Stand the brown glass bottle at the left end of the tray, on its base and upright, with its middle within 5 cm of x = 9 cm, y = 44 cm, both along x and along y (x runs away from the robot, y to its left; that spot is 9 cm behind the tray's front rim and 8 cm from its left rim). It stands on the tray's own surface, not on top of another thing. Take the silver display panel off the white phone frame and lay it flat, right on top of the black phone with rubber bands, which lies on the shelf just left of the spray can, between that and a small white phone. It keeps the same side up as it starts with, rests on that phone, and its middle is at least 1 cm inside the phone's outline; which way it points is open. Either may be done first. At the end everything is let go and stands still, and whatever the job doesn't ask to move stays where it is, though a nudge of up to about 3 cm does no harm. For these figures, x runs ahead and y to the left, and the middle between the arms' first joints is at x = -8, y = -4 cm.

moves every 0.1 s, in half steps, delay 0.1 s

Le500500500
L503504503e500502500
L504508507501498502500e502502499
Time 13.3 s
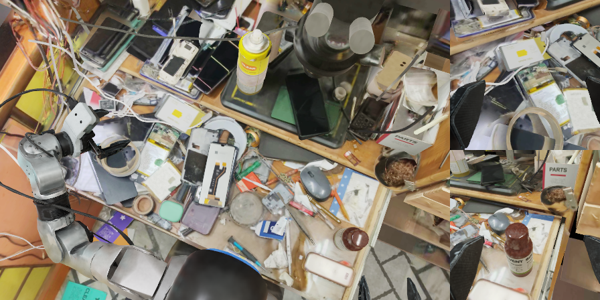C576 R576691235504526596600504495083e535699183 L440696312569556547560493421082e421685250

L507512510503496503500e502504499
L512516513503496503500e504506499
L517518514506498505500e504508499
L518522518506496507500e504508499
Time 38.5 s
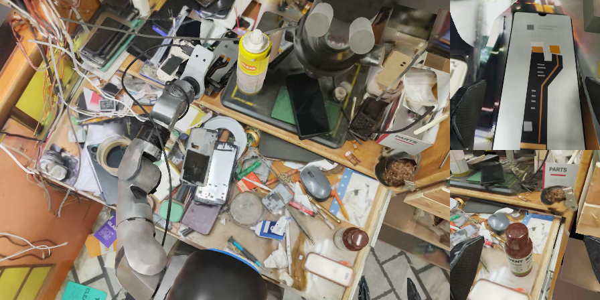C576 R576691235504526596600504495083e535699183 L491715359544555571585499447081e455680283

hold
hold
L497482490504502499500
L491466484507502496500
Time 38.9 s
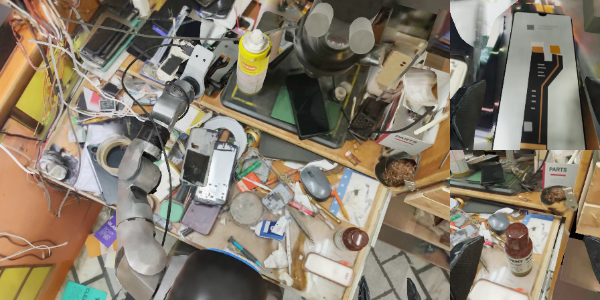C576 R576691235504526596600504495083e535699183 L491715359545555571585499447081e455680283

L502454458510514491500
L508448443511522488500
L523454424513536488500
L529458421512540486500
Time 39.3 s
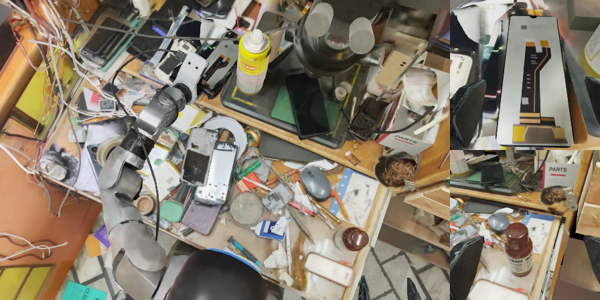C576 R576691235504526596600504495083e535699183 L489710352551550570581500441081e444682279

L524470447509530489500
L526470448509530489500
L526474440507532489500
L518478449508526491500
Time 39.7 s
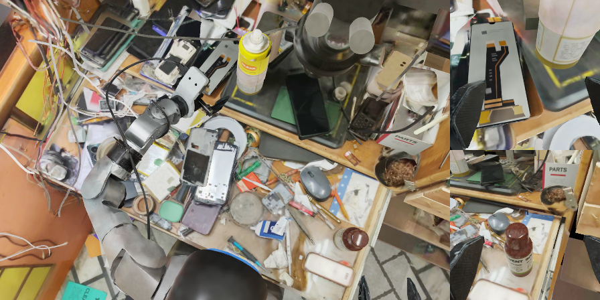C576 R576691235504526596600504495083e535699183 L493706340566545560567499426081e437682275

L533478450506526492500
L540482446505528494500
L538486447503528497500
L544494445502528499500
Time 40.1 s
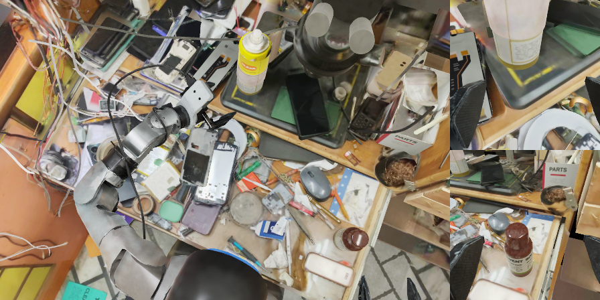C576 R576691235504526596600504495083e535699183 L499703331578540549553499415081e434682273

L553498447500526500500
L561498444501528502500
L541500461501520502500
L539504461499518502500
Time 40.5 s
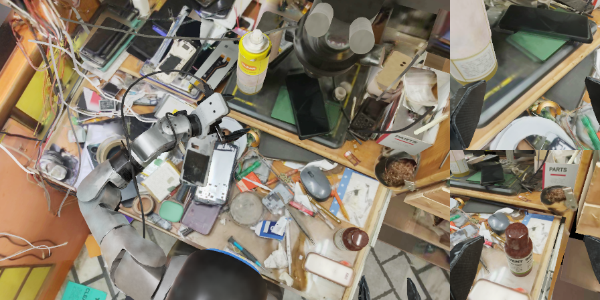C576 R576691235504526596600504495083e535699183 L509702322585540535539499408081e436683274

L548502457499520502500
L561502446499526502500
L541502461499518504500
L538506460499520504500
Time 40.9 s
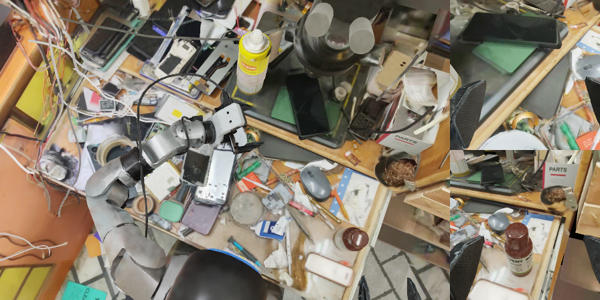C576 R576691235504526596600504495083e535699183 L518702314588540524526500403081e440683276

L545504453499524504500
L558502443499528504500
L537506462499518504500
L534506461499518504500
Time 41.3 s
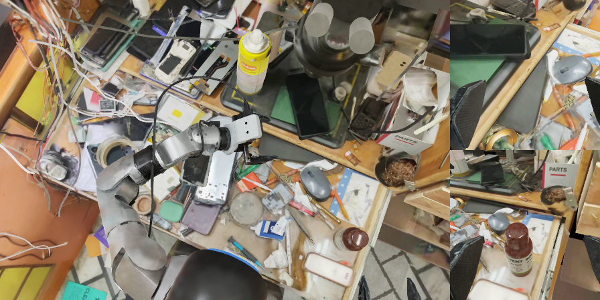C576 R576691235504526596600504495083e535699183 L526702306590542511512500401081e445684278

L543504454499524504500
L553502447499528504500
L551506445500528506500
L546510443500530508500
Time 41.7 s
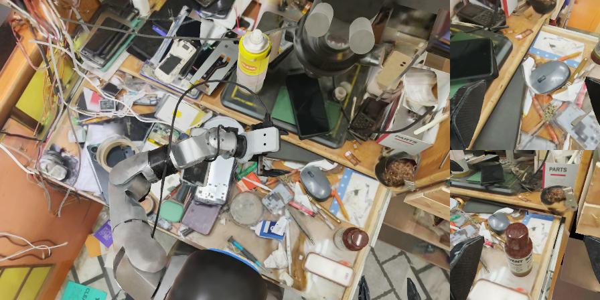C576 R576691235504526596600504495083e535699183 L535702297590544497496501400081e451683281

L541508448500526506500
L540510446500528508500
L543508441500530508500
L535508450500526508500
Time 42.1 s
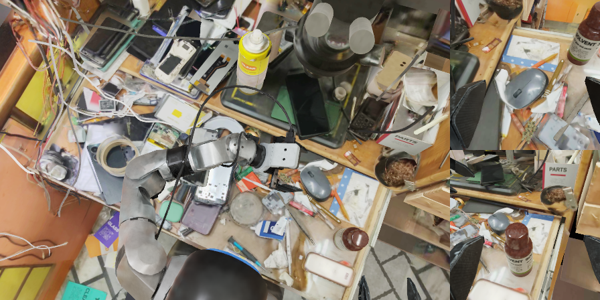C576 R576691235504526596600504495083e535699183 L543702287586547481478501403081e459683283

L535508450500526508500
L538508445500530508500
L535504450502526506500
L536506452502526506500
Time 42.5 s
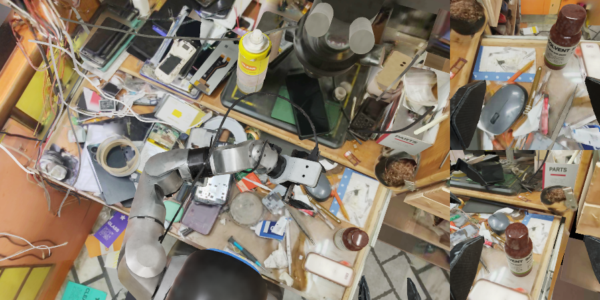C576 R576691235504526596600504495083e535699183 L550703276579551466460501408081e469681283

L536504452502526506500
L536504454502526506500
L528504462499520504500
L523502470499516504500
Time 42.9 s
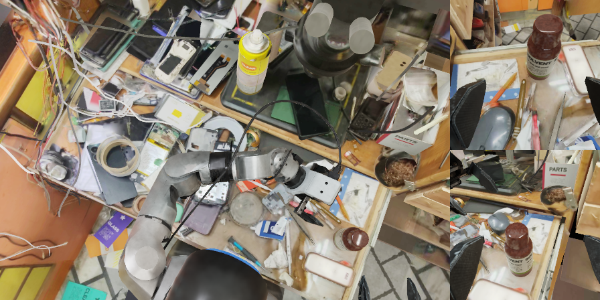C576 R576691235504526596600504495083e535699183 L556704267571554454445501416081e478678282

L520500475499514502500
L517500480501512502500
L514500483501508502500
L510500491
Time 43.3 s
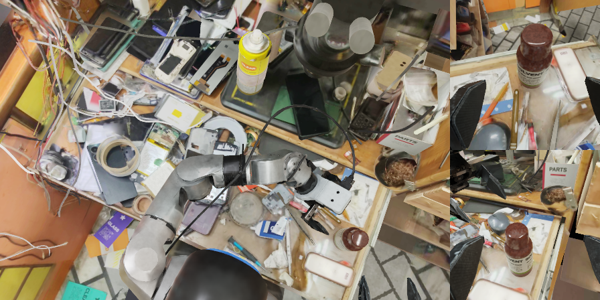C576 R576691235504526596600504495083e535699183 L560704263565556448438500422081e484677280

L509498489498504501500
L509498489498506501500
L511496486498508501500
L511496486500506500500
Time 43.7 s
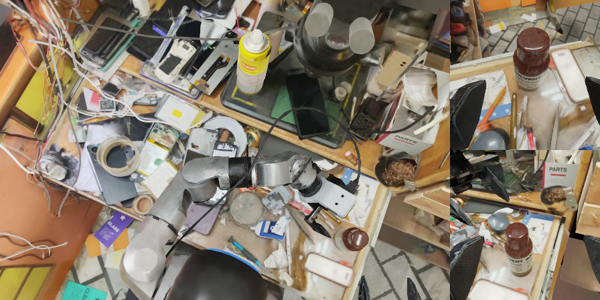C576 R576691235504526596600504495083e535699183 L561704261563557446435499424081e486676279

L508498491
L505498496
L504498499
L501496498
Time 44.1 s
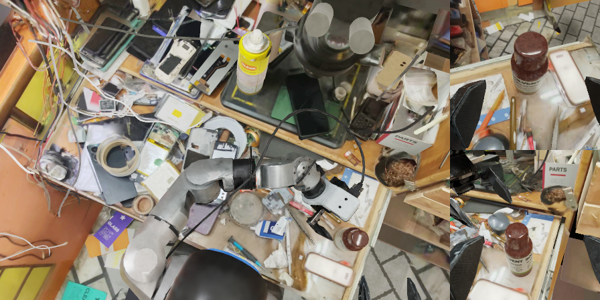C576 R576691235504526596600504495083e535699183 L562704260561557446434499425081e488676278

L501496498
L501496498
L501496498
L501496498
L501496498
L501496498
L501496498
L501498498
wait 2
L512504490
L520510484
L532522476
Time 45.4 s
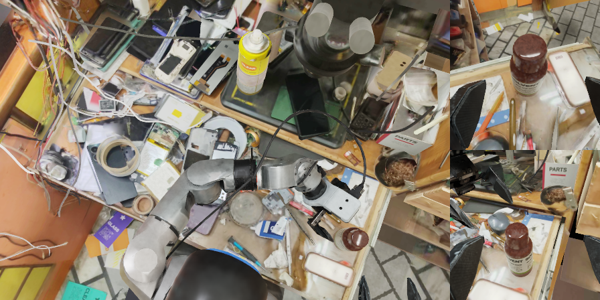C576 R576691235504526596600504495083e535699183 L563704258561557445433499426081e489676278

L536526479
L526524484
L521522492
L519520492
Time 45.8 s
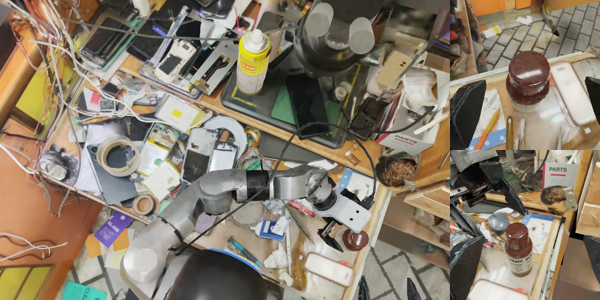C576 R576691235504526596600504495083e535699183 L568708254561556444433499425081e494677273

L518520490
L513518494
L511514495
L509514495
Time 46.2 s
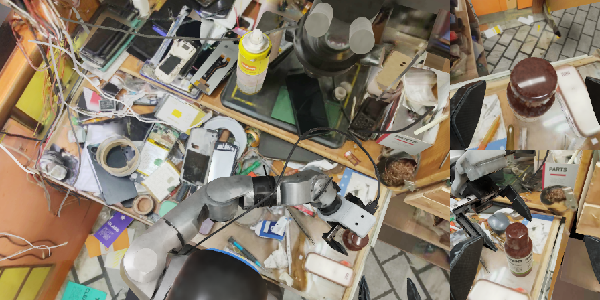C576 R576691235504526596600504495083e535699183 L571710252562556445434499425081e497677270

L509514495
L508514493
L507514496
L504510499
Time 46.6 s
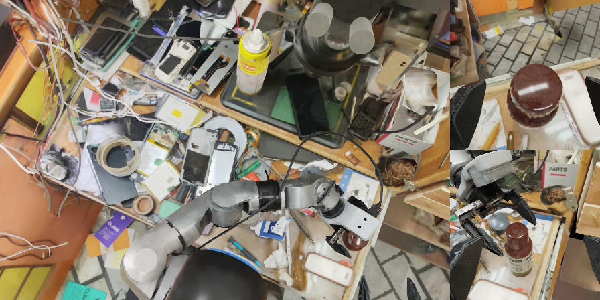C576 R576691235504526596600504495083e535699183 L573712250562556445434499425081e499677267

L500508500
L498506501
L498506499
L499504496
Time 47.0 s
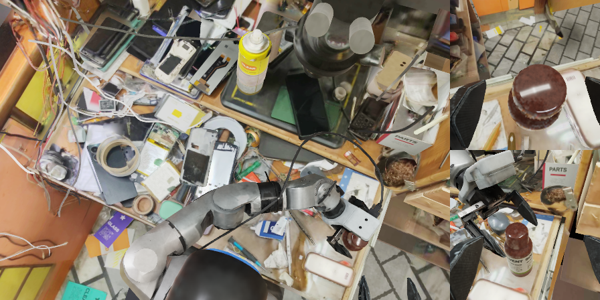C576 R576691235504526596600504495083e535699183 L574712251562556445434499424081e500677267

L497506497
L498506499
L499504496
L498506499
L498506499
L498504499
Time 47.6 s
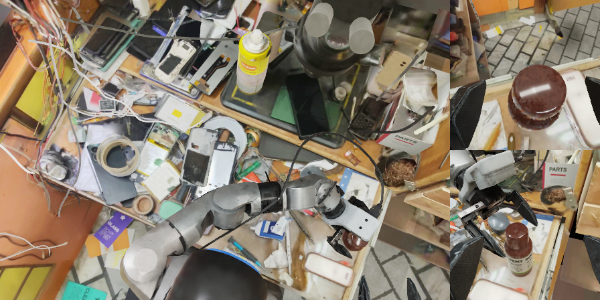C576 R576691235504526596600504495083e535699183 L574712251562556445434499425081e500677266

L498504499
L497504497
L497504497
L497506497
L498506499
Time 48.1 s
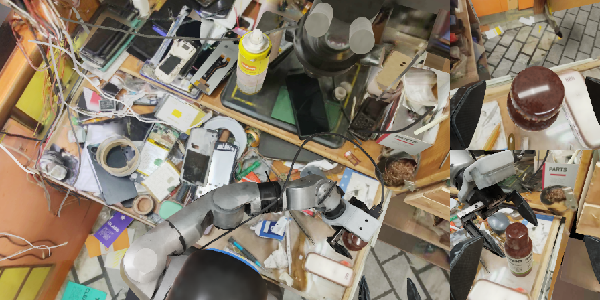C576 R576691235504526596600504495083e535699183 L574712250562556445434500425081e500677267

L498506499
L498508501
L498508501
L498506501
L498504499
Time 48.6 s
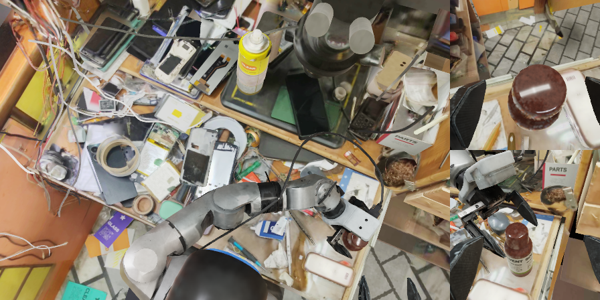C576 R576691235504526596600504495083e535699183 L574712251562556445434499424081e500677266

L498504499
L498506499
L497506497
L498506499
L497506497501502502460
L498506499501502502460
L498506499501502502460
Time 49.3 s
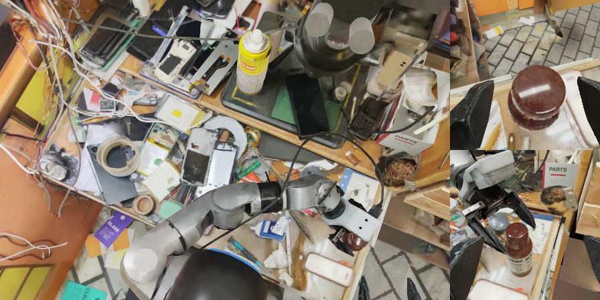C576 R576691235504526596600504495083e535699183 L574712250562556445434499425058e500677267

L499504498500502500460
L500504500502500499460
L499504498502500501460
L499504496502502501460
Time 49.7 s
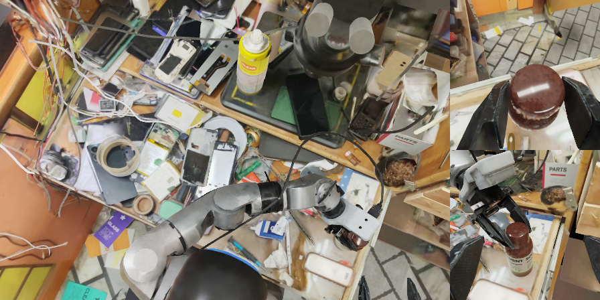C576 R576691235504526596600504495083e535699183 L574712250562556445434499425041e500677266

L497504497
L498504499
L498504499
L498504499
L498504499
L498504499
L498504499
L498504499
L499504498
L498504499
L498504499
L499504496
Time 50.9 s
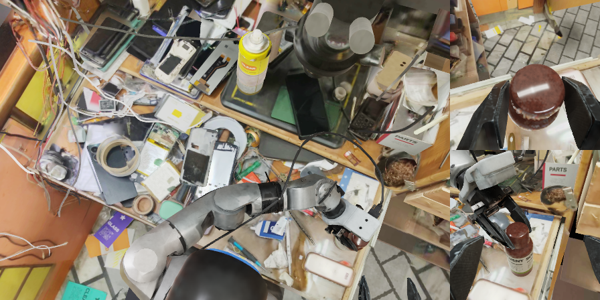C576 R576691235504526596600504495083e535699183 L574712251562556445434499425041e500677266

L499504496
L499504496
L499504496
L499504498
L499504498
L498504499
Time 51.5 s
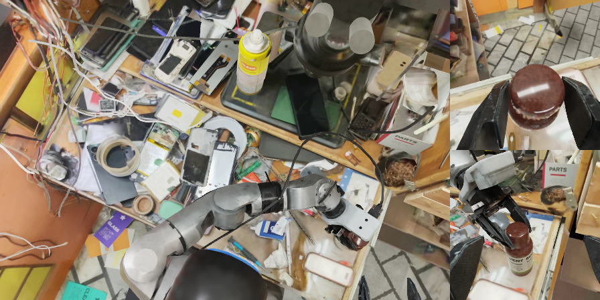C576 R576691235504526596600504495083e535699183 L574712251562556445434500425041e500677266

L498504499
L499504496
L499504496
L499504496
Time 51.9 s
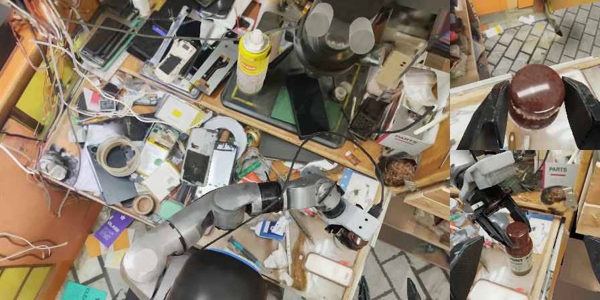C576 R576691235504526596600504495083e535699183 L574712251562556445434500425041e500677266

L498504499
L497504497
L499504496
L497484497498500499490
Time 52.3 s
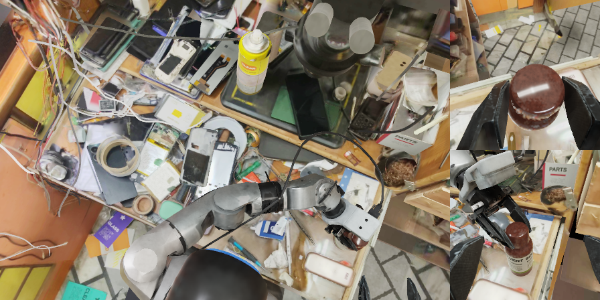C576 R576691235504526596600504495083e535699183 L574712251562557445434499425041e500677267

L497466503
L495430504494496495490
L496406499493494492490
L478416511493490492490
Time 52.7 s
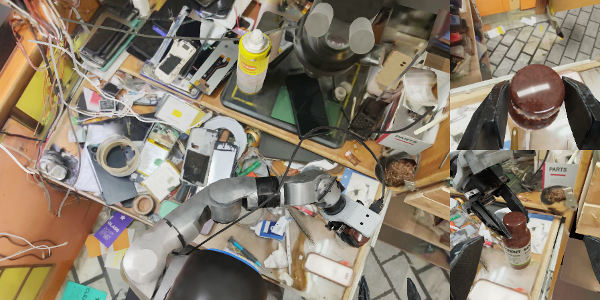C576 R576691235504526596600504495083e535699183 L573706253564556447436500423041e497675270

L462438528493484492490
L457456531493482492490
L453470537494482493490
L451478540496482493490
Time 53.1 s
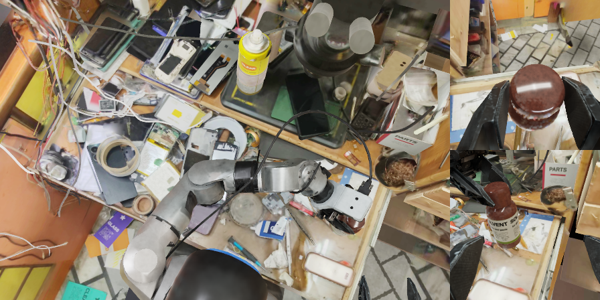C576 R576691235504526596600504495083e535699183 L566697260571553454445500416041e488675278

L449484544497480490490
L465488531498484492490
L465484531498486492490
L459484539498482492490
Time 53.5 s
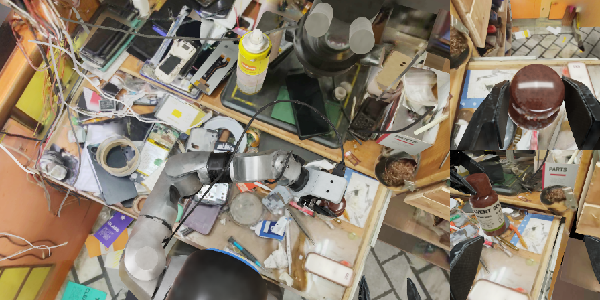C576 R576691235504526596600504495083e535699183 L558696269578551462456500410041e477678283

L446488558498476492490
L465486536498484492490
L466484533499486490490
L460484541499482490490
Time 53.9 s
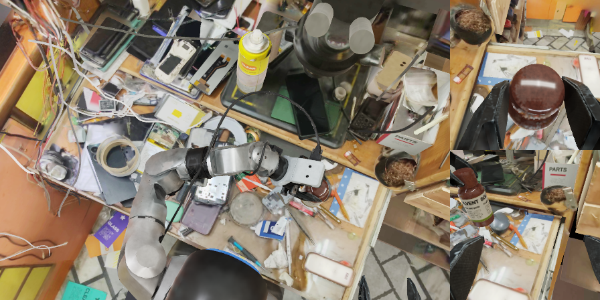C576 R576691235504526596600504495083e535699183 L550696277582549472468500405041e467680284

L449486559499476490490
L469480536499484490490
L467482535499484490490
L456482542499482490490
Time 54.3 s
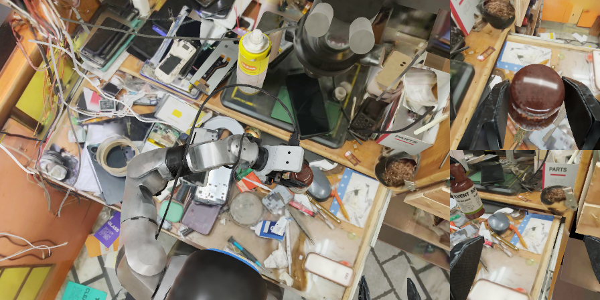C576 R576691235504526596600504495083e535699183 L542696285586547482480500402041e458681283

L442486557500476492490
L463482538502482491490
L464480532501484489490
L453482537501480489490
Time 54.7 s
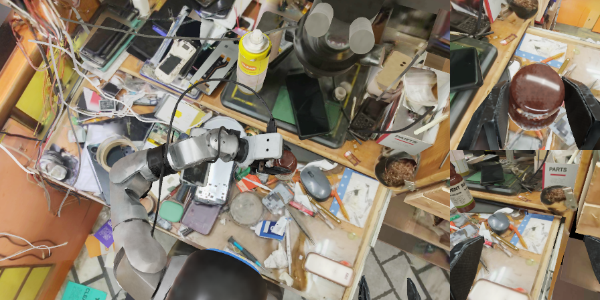C576 R576691235504526596600504495083e535699183 L533696293589545493492500400041e450682281

L436484550502474491490
L460480533502482491490
L459476531502484491490
L448480534502480491490
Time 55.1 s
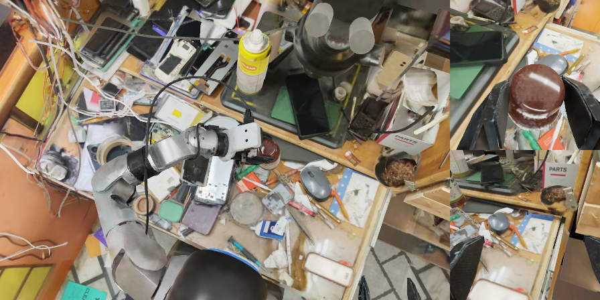C576 R576691235504526596600504495083e535699183 L524696300590544504505499400041e442681278

L427486543502474493490
L452480529503482491490
L454476526504482493490
L444476529504480493490
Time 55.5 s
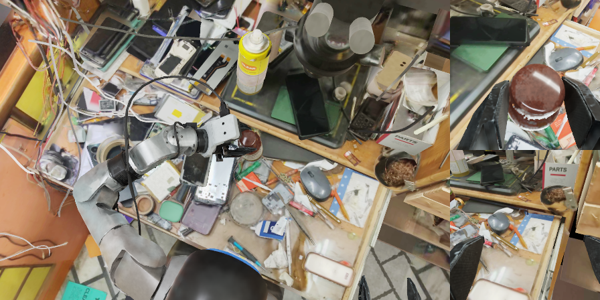C576 R576691235504526596600504495083e535699183 L513696305589543515518499402041e434680273

L425482537503472495490
L450478527504480493490
L451472523506482492490
L438474525505480494490
